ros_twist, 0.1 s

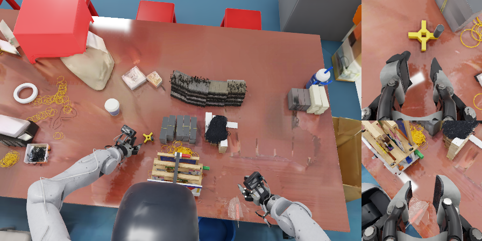R 354 -295 251, 58 61 -53, 71 -70 -3, 34. L 563 193 60, 64 -42 -64, -49 -87 8, 28. Camera 58 -50 1396, 44 2 -90, 8 -100 1

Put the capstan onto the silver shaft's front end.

right_twist: {linear: {x: 0.000, y: 0.000, z: 0.000}, angular: {x: 0.00, y: 0.00, z: 0.00}}
right_gripper: {position: 0.036}
left_twist: {linear: {x: -0.001, y: -0.029, z: -0.018}, angular: {x: 0.11, y: 0.04, z: -0.06}}
left_gripper: {position: 0.029}
